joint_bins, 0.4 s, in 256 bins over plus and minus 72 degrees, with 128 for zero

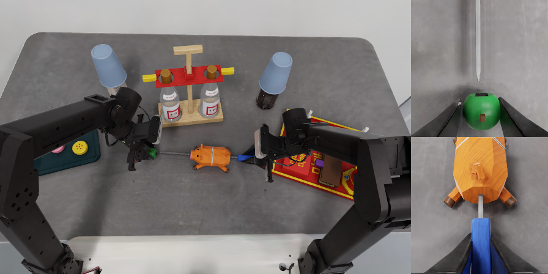R joints 5 102 50 -26 -44 -77, 300 -157 27, 4 70 -71, 100 -6 0, 16. L joints -20 107 69 -44 19 73, 314 127 34, -3 -35 -93, -100 6 1, 35. Camera -2 -12 747, 46 -3 -89, -1 -100 3

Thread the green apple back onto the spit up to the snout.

128 128 128 128 128 128 0 127 129 128 128 128 127 0
